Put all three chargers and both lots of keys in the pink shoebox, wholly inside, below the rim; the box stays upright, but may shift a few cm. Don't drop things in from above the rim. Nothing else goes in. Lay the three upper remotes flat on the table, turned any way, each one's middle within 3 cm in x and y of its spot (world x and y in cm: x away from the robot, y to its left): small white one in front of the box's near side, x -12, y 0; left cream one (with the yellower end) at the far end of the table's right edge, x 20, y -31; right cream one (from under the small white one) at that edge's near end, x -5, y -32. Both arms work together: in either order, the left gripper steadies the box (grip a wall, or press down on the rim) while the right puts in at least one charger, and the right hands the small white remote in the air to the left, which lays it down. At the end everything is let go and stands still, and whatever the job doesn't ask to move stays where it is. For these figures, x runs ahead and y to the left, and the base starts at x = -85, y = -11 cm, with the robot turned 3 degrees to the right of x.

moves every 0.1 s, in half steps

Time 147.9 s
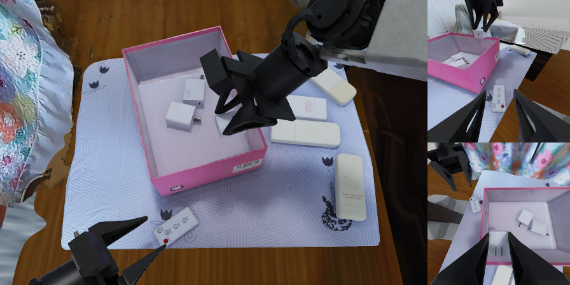C567 R500603301440578482472501596035e611519248 L476617261575535556560499420050e397547143 E500544

R436536506503500494490
R439540504503500494490
R439544502
R439544502503498496490
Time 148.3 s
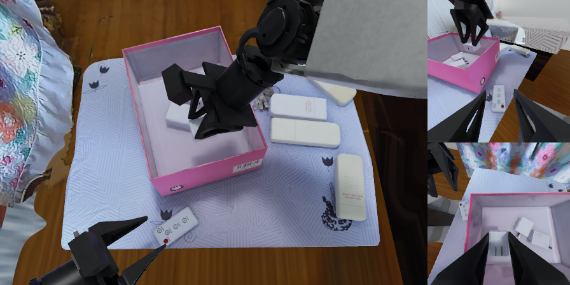C567 R489612302443580483472500596035e599524251 L476617261575535556560499420050e397547143 E500544

R445548499
R448550498e436534494
R462552498e443534489
R475552494
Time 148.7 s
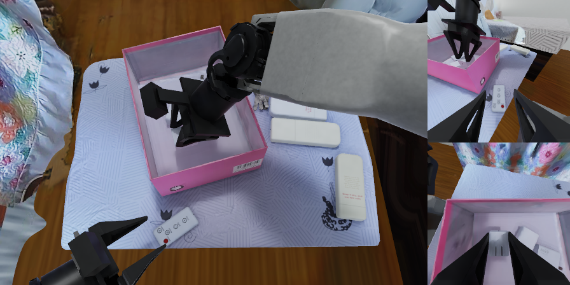C567 R480622303443581484472500596035e588530251 L476617261575535556560499420050e397547143 E500544

R485538494
R492530499
R496526501
R499524504
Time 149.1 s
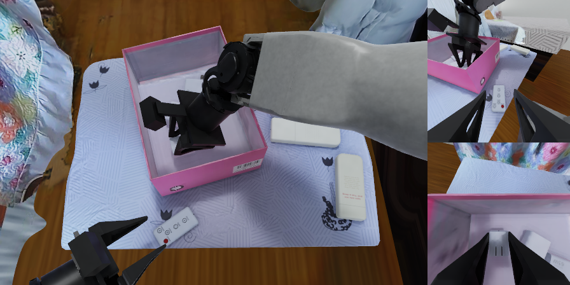C567 R480628302444581483472500596035e584533250 L476617261575535556560499420050e397547143 E500544

R500520500
R496512497
R494510497
R496512499
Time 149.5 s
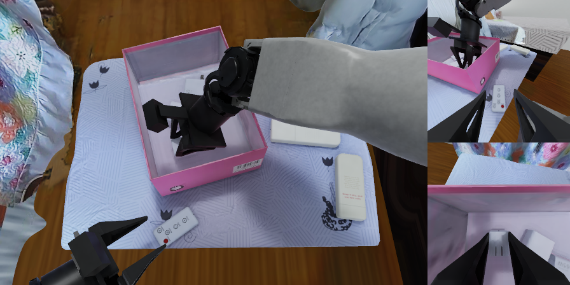C567 R479631302444581483472500596035e582534250 L476617261575535556560499420050e397547143 E500544

R498514500
R498508500
R498506498
R498506500
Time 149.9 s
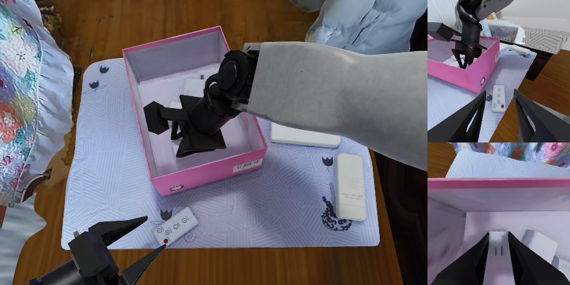C567 R479632302444581483472500596035e581534249 L476617261575535556560499420050e397547143 E500544

R498504500500500500514
R498502500500500500514
R498500498500500500512
hold
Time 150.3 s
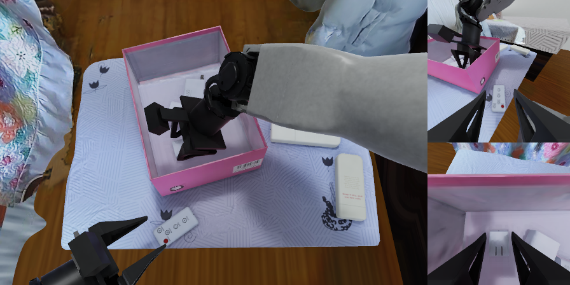C567 R479633302444581483472500596047e580534249 L476617261575535556560499420050e397547143 E500544

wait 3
R498492500
R498484500
R503470505500504498500
R507458507500506498500
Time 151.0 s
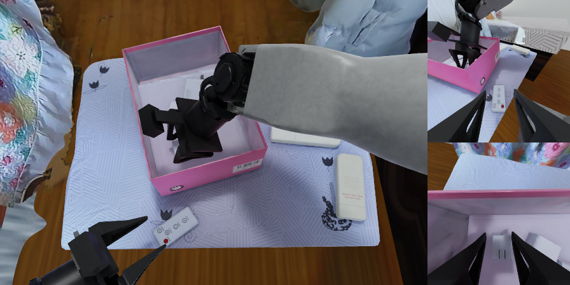C567 R478631300444581483473501596047e582534249 L476617261575535556560499420050e397547143 E500544

R519450521498516500500
R527446533498524498500
R535452536496530497500
R537458534496532497500
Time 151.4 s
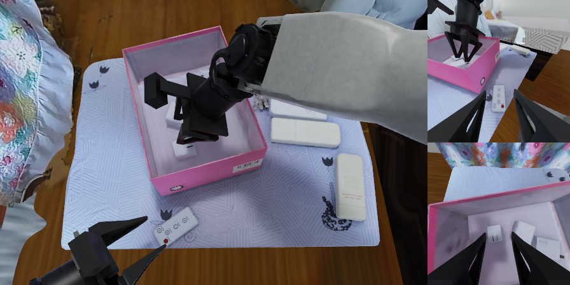C567 R482621307443582492491503600047e590532249 L476617261575535556560499420050e397547143 E500544

R539462533494536497500
R540464529494536497500
R540464529496536501500
R538466528497536504500
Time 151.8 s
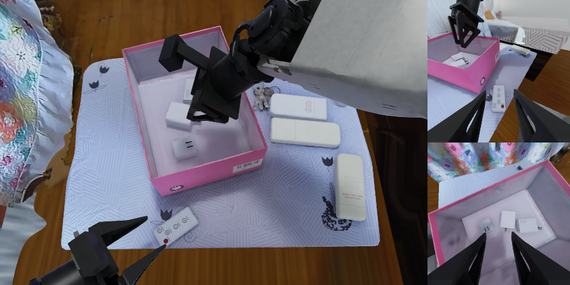C567 R489612315442581506518506598047e597532245 L476617261575535556560499420050e397547143 E500544

R540468527497536504500e533516459
R539470524499536506500e529518456
R535474520499536508500
R536480518497534506500
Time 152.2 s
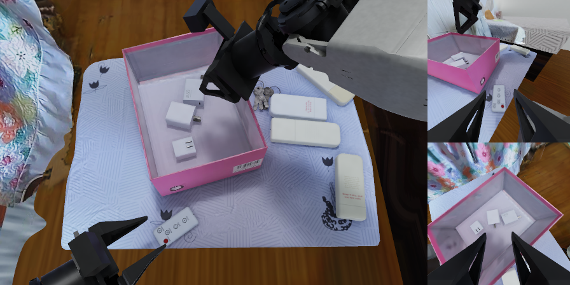C567 R495605323442579521541506591047e602535238 L476617261575535556560499420050e397547143 E500544

R539486522499536504500
R538486528499536504500
R540494531500536502500
R539502533500536500500
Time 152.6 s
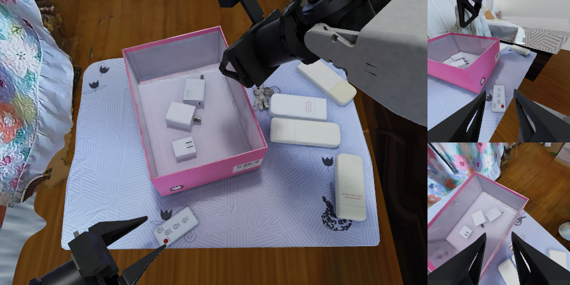C567 R507603332450577539567506574047e604539231 L476617261575535556560499420050e397547143 E500544

R537508532498536498500
R528510529496536499500
R528518529496536497500
R530524529497536495500e468514495
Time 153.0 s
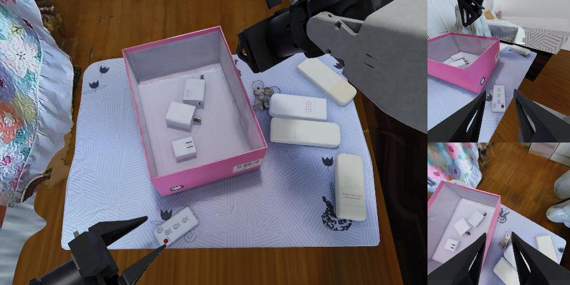C567 R515604340465579551585504553047e598544227 L476617261575535556560499420050e397547143 E500544

R526532526493532495500e465508504
R524530530491528492500
R518532527485524490500
R507536519479518491500
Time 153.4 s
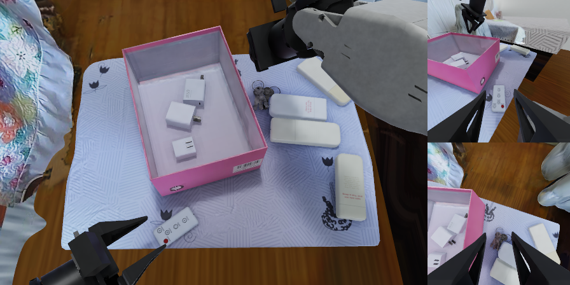C567 R521613344481585549594501535047e591546229 L476617261575535556560499420050e397547143 E500544

R496518512486508496500e477488529
R493516507486502498500e488478537
R505518509483500493500
R516518515483502491500
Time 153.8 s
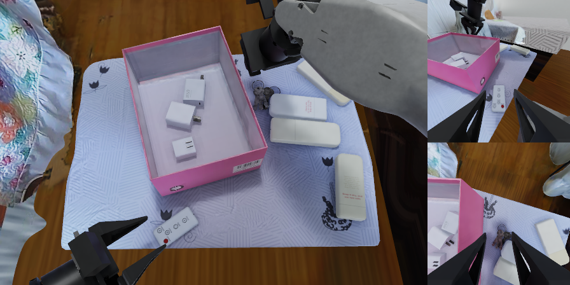C567 R521619344485591538595502532047e585544235 L476617261575535556560499420050e397547143 E500544

R504506511490502496500
R493506505490500498500e495476532
R490510498488500496500e496472536
R504504511491500494500
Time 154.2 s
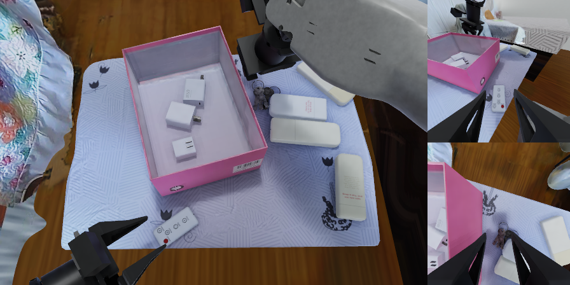C567 R519623343487595530595503532047e583541240 L476617261575535556560499420050e397547143 E500544

R509496520492502497500
R506498513
R501504504494500497500e500476526
R494508499492498499500e499470532
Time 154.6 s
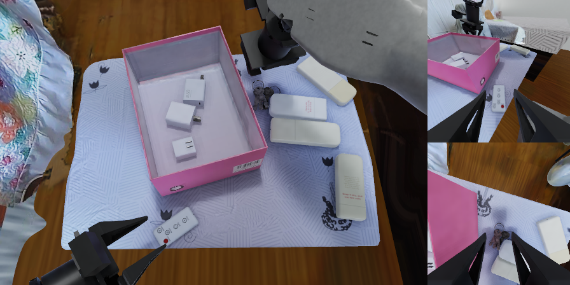C567 R521625343490596524595502532047e582539244 L476617261575535555560499420050e397547143 E500544

R501498508
R507484519
R504488513
R503494505
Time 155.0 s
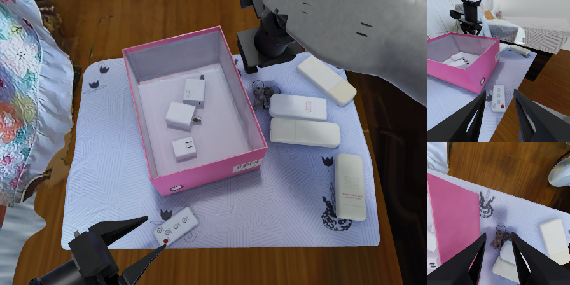C567 R520624345489596524595502532047e581537246 L476617261575535556560499420050e397547143 E500544

R504496503
R504496501
R502496502
R504496503
R502496502
R502496500
R502496502
R502496502
R502496502
R502496500
R502496502
R502496500
R502496500
R502496500
R504498501
R504498501
hold
R502496502
hold
R500496502
R500496500
R502500498500500498492
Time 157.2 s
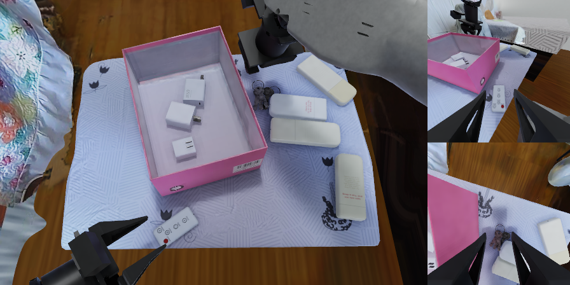C567 R520624345490597524595502532045e582537246 L476617261575535556560499420050e397547143 E500544

R507504495501500496492
R507506495
R505510493e510482514
R505512495500500498500e511478518
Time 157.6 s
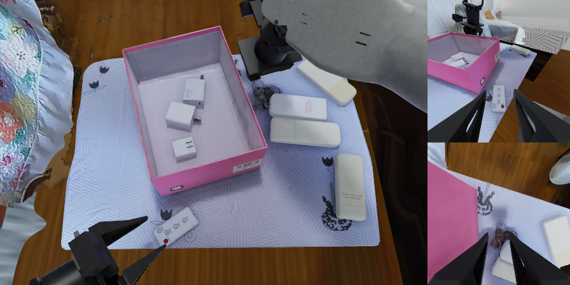C567 R520628342491597523594501533039e583536246 L476617261575535556560499420050e397547143 E500544

R509500506
R509492520
R506498513
R503506505e499482516
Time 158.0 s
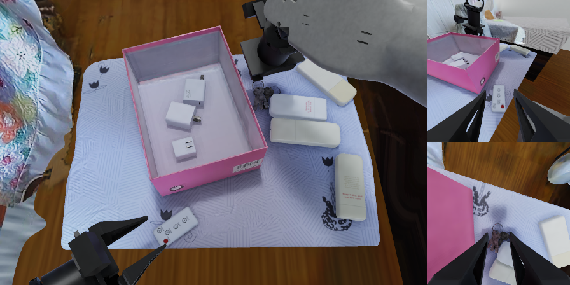C567 R522629343492597524595500532039e583535248 L476617261575535556560499420050e397547143 E500544

R500508502e499478518
R501504508
R502498514
R500500510
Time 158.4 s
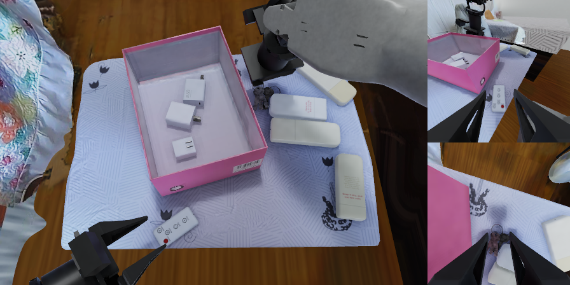C567 R523632343492597524595500532039e583533250 L476617261575535556560499420050e397547143 E500544

R497508504e494486513
R497508504e494484515
R495504505
R494500511
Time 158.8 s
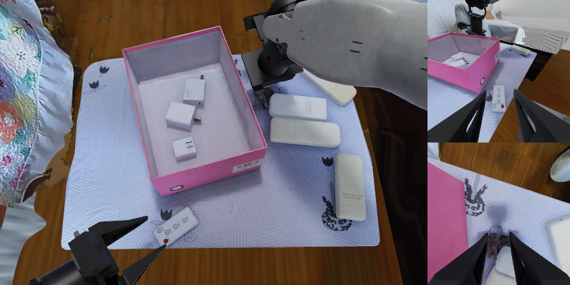C567 R523635343492597524595500532039e582532251 L476617261575535556560499420050e397547143 E500544

R497502508
R495506503
R495508503e490488513
R496506501e492486513
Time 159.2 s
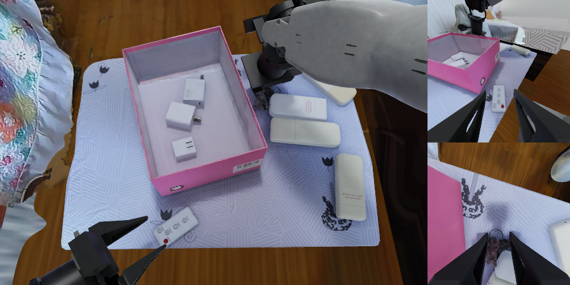C567 R523638343493597524595499532039e581532252 L476617261575535556560499420050e397547143 E500544

R497500508
R496500510
R499504508
R495506503
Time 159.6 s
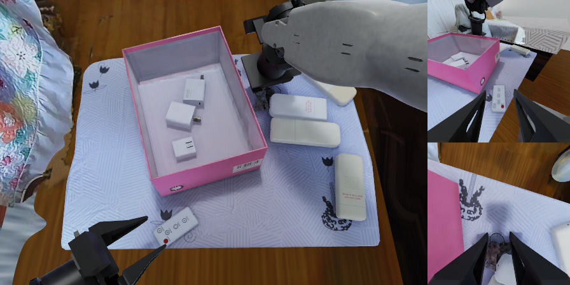C567 R523638344492597524595500531039e579531253 L476617261575535555559499420050e397547143 E500544

R494508501
R500500500
R500500500
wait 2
R500498498
R500494498
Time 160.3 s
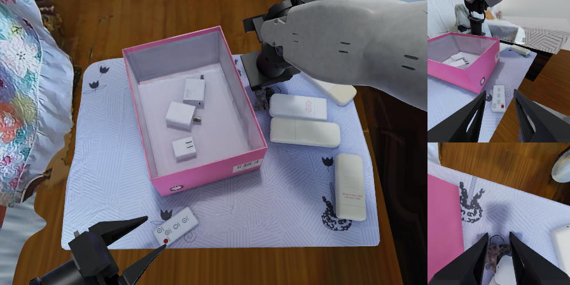C567 R523638345492597524595500531039e578531253 L476617261575535555559499420050e397547143 E500544

R500496498500500500461
R496496499500500500461
R502498500500500500474
R500498500500500500474
R500496500500500500474
R500484500
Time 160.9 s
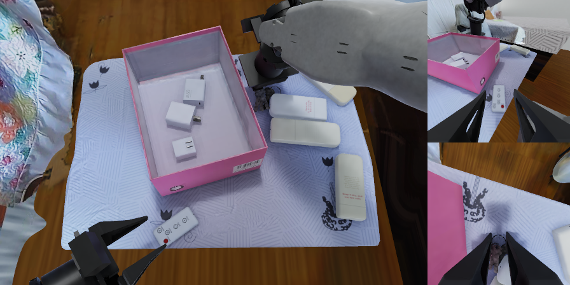C567 R522638344491597524595501532026e578531253 L476617261575535555559499420050e397547143 E500544

R500472500
R502456500
R504444503
R503460505e529478511
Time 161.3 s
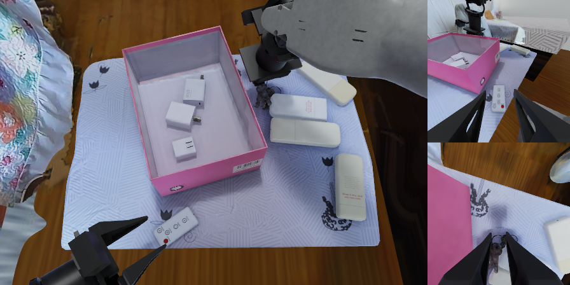C567 R522631343492597524595501532026e584529253 L476617261575535555559499420050e397547143 E500544

R503482505e512482512
R503490509
R499494504
R498494502
R498494502
R500496502
R500496502
R498496502
R498494502
R498494502
R500496502
R498496502
R498494502
R498494502
R500496502
R498496502
R498496502
R498496502
R498494502
R498494502
R500496502
R500496502
R500496502
R500496502
R500488502504500501490
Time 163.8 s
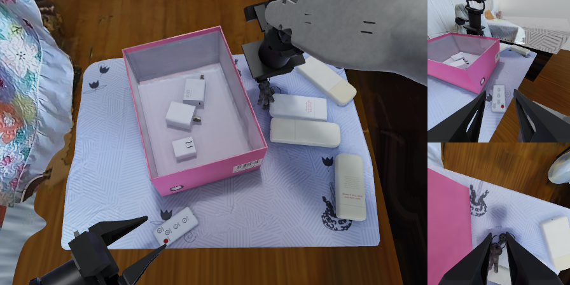C567 R523630344492597524595500532026e586528254 L476617261575535555559499420050e397547143 E500544

R502482502508500501490
R498470502515500506490
R506464501521500507490
R511454498525498508490
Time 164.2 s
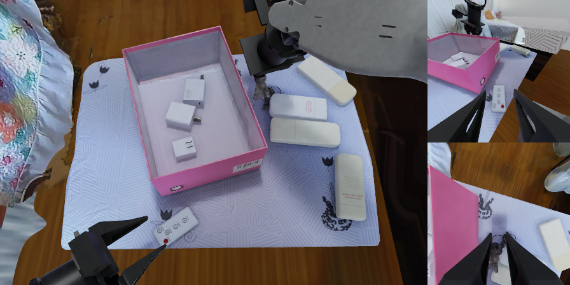C567 R521624344487592536595501532026e593527252 L476617261575535555559499420050e397547143 E500544

R511448496529496509490
R500444490527490510490
R496446485521484507490
R489448478515474506490
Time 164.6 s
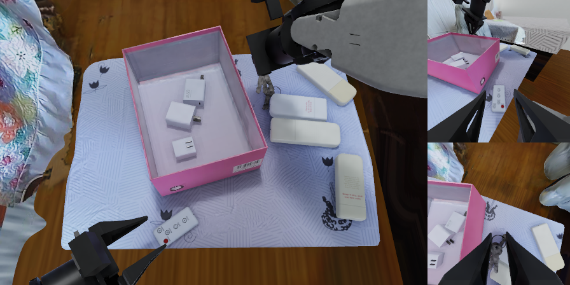C567 R520614342477584549591501541026e605524248 L476617261575535555559499420050e397547143 E500544

R484448475513468506490
R484446475511466506490
R483444477512466504490
R481444479512466504490
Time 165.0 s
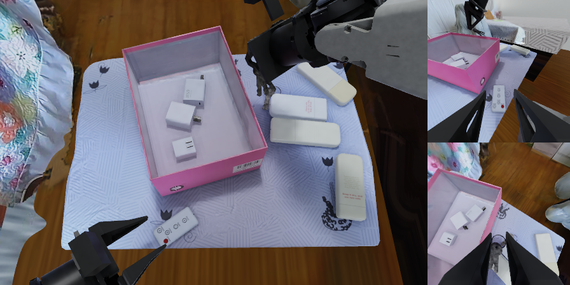C567 R515605336461579547578501562026e613518247 L476617261575535555559499420050e397547143 E500544

R477444476511464506490
R476454472510464504490
R477462468508464501490
R471472465504464503490
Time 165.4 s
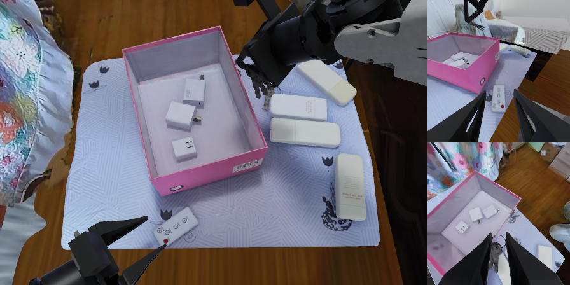C567 R509599328447576539559500581026e618513248 L476617261575535555559499420050e397547143 E500544

R466478462504464503490e503488505
R466484460504464501490e499492504
R464494450500464500490
R461496451500462500490
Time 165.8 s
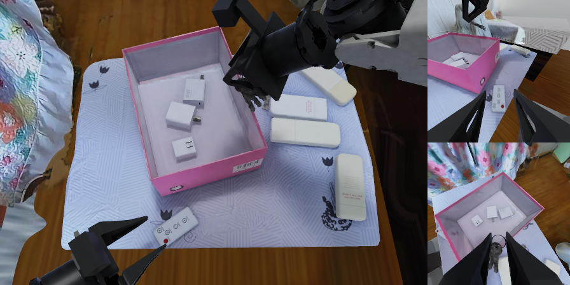C567 R504598319439575524536500593026e618511250 L476617261575535555559499420050e397547143 E500544

R460490457502462500490
R459494465502464498490
R464502470503464496490e474510510
R471516479501464494490e466520509
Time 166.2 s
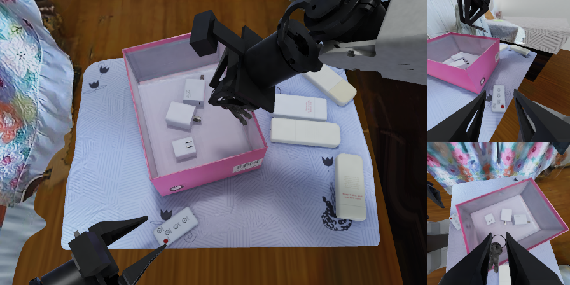C567 R497598311436576507509498600026e613511253 L476617261575535555559499420050e397547143 E500544

R479536476499466494490
R486556475500464488490
R486554484500464486490
R482542499503472484490e445524512
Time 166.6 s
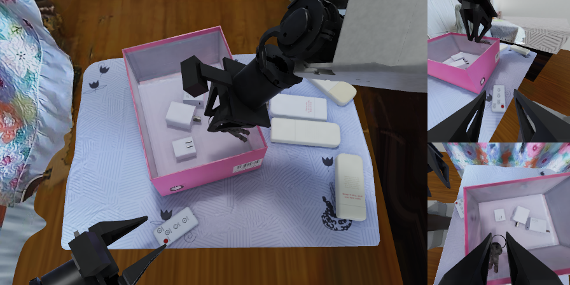C567 R496610305443581491486501599026e606513256 L476617261575535555559499420050e397547143 E500544

R481534505507476483490e446530506
R486544496505484479490
R497558483503488470490
R495550491507494467490
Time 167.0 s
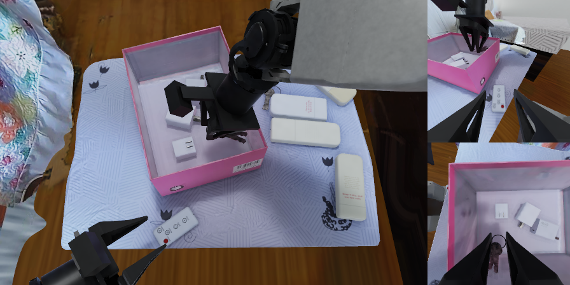C567 R495619305458590488474501596026e596518258 L476617261575535555559499420050e397547143 E500544

R489536504511496467490e447526500
R486526512511498471490e449534492
R490538500508502477490
R499534482501500484490
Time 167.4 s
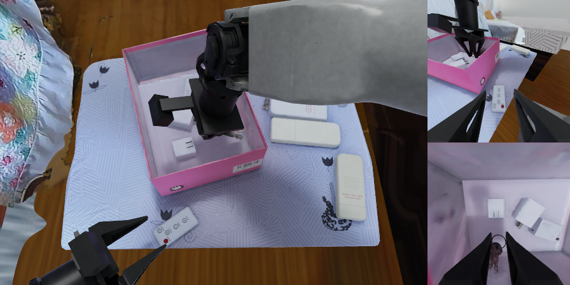C567 R493627306479598495473499596026e586523258 L476617261575535555559499420050e397547143 E500544

R500528486500498490490
R500522500503498492490e480522485
R502512512505500495490e487522482
R501518496
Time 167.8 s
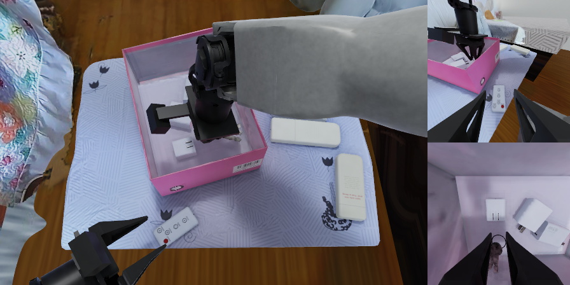C567 R493630307483598497472498596026e583526256 L476617261575535555559499420050e397547143 E500544

R504524486
R501520492
R496506497
R496506501
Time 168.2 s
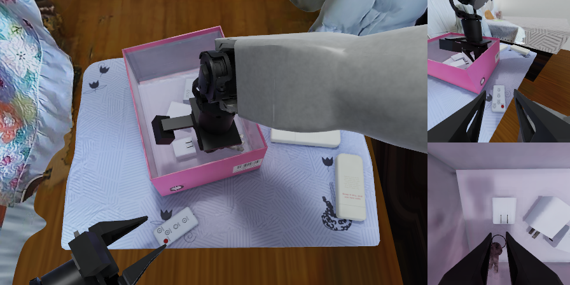C567 R495635305484599495472501596026e582528255 L476617261575535555559499420050e397547143 E500544

R497508504e490514486
R499508504e492514487
R497510491
R500510490
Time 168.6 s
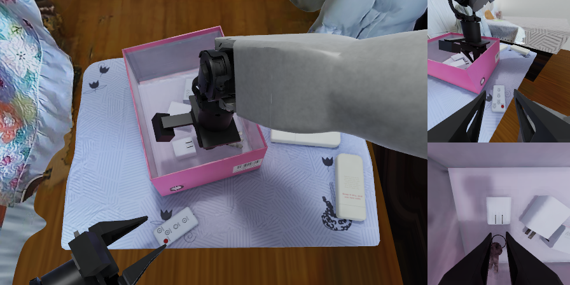C567 R494636306484599496472499596026e581530253 L476617261575535555559499420050e397547143 E500544

R499504496498500500514
R498498500500500500511
R498496500500500500510
R498496500
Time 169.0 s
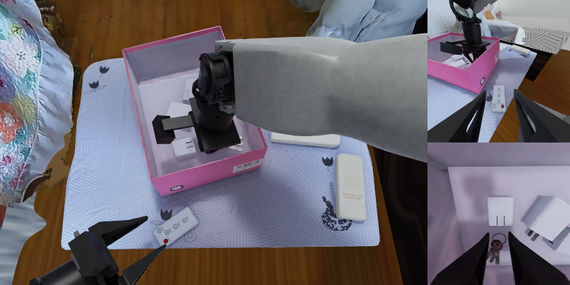C567 R494637306484599496472500596035e580530253 L476617261575535555559499420050e397547143 E500544

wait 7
R500490500
R500482500
R502470502500502502500
R505460507499506506500
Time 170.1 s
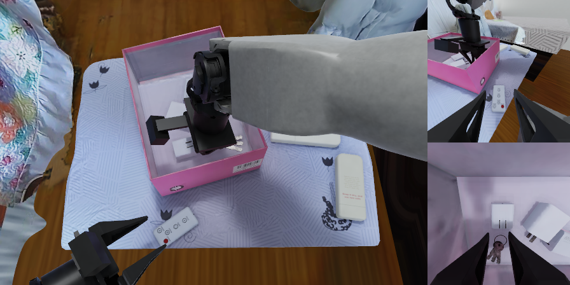C567 R492633304482598495472500596035e582530253 L476617261575535555559499420050e397547143 E500544

R517454511498512512500
R522452516499516516500
R526458516498520522500
R529470511496524526500
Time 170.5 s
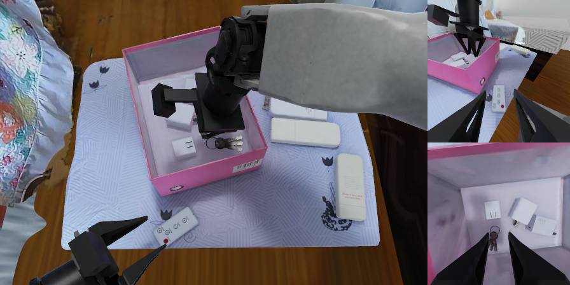C567 R493623309467594497485498599035e591529251 L476617261575535555559499420050e397547143 E500544

R531476507494526525500
R530476505494526525500
R527472506496526526500
R527468510498526524500
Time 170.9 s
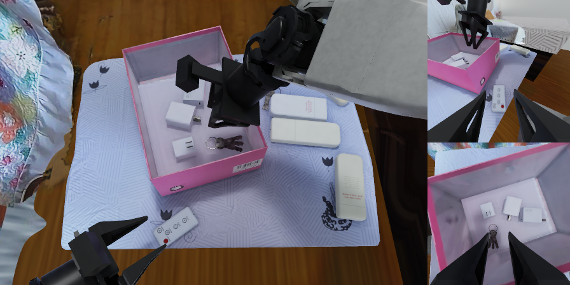C567 R497616312449586503504499600035e601531243 L476617261575535555560499420050e397547143 E500544

R530464513499530520522
R530462513499534516522e540514450
R532462513500534512512e535516449
R533468509498536510500
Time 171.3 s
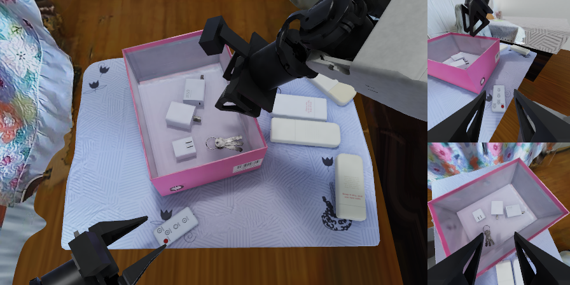C567 R502606318441579518529500596056e608534235 L476617261575535555559499420050e397547143 E500544

R536476514499536506500
R538482516499536504500
R541492523500536502500
R544498529498538502500
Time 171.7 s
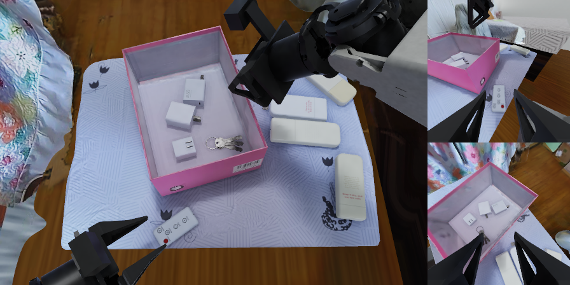C567 R509603323445577532551501586057e611537228 L476617261575535555560499420050e397547143 E500544

R544512529496538499500
R539520524496536497500
R525532518494536497500
R522544514490536496500
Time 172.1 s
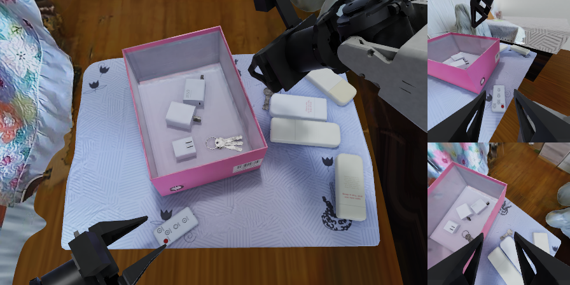C567 R520605332460579546575500566057e607542223 L476617261575535555560499420050e397547143 E500544

R519554509488536496500
R517556509489536494500
R513554510485534494500e449520502
R511550510481530493500e449512512
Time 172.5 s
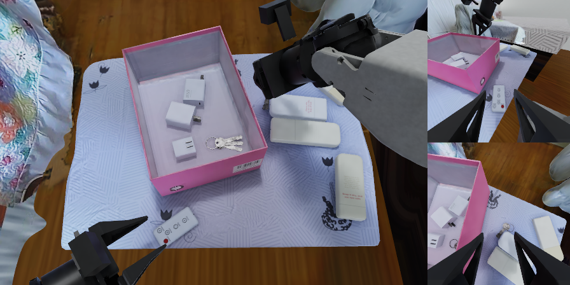C567 R524616334474584548589501546057e598548220 L476617261575535555559499420050e397547143 E500544

R512536516479526493500
R517526523477528492500
R507526517473526494500
R502530512471522493500e446488546
